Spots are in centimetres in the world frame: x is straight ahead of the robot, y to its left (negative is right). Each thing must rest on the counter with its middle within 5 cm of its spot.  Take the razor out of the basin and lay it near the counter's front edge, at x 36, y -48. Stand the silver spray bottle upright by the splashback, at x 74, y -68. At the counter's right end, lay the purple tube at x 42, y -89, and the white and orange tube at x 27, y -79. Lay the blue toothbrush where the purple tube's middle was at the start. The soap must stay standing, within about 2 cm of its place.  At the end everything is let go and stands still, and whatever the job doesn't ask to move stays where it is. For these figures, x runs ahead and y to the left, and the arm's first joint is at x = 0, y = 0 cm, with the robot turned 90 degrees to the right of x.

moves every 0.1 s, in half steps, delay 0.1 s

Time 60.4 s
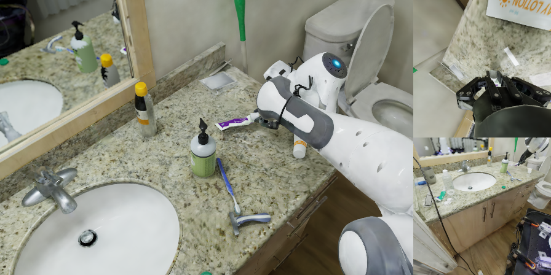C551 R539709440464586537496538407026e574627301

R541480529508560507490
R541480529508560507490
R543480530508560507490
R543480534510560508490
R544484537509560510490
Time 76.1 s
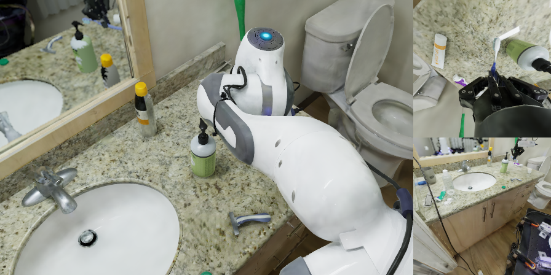C551 R520695419492597525404499472012e547611287

R494580547
R493580544
R493572538
R493560533
R493548527
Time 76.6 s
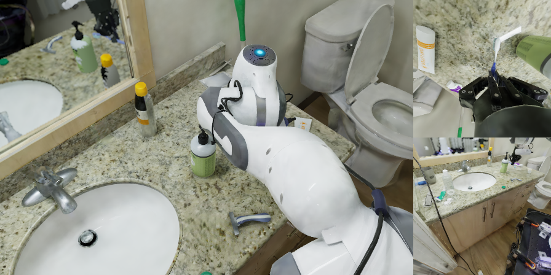C551 R520709424492597523404499471012e548622293

R494538523
R494530517
R495524515
R495522513
R496514511
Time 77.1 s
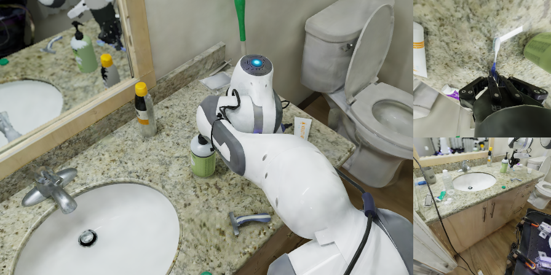C551 R520716425492597524404500471012e548628295

R496514511
R497516509
R497518509
R497514509
R497510509
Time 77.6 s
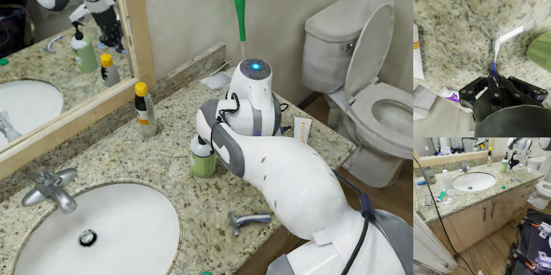C551 R520719426492597524404500471012e548630296

R497504509502502501518
R497500508502502501518
R497500508500502500518
R498500506500502500509
R499502504
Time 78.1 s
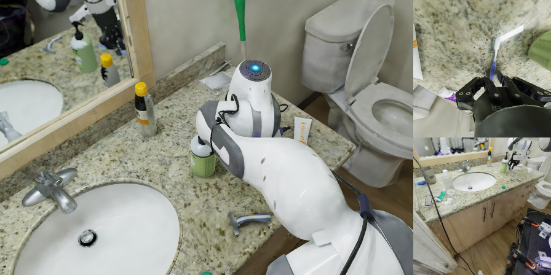C551 R519719426492597525404500471030e548631296

hold
hold
hold
R501498496
R502498494
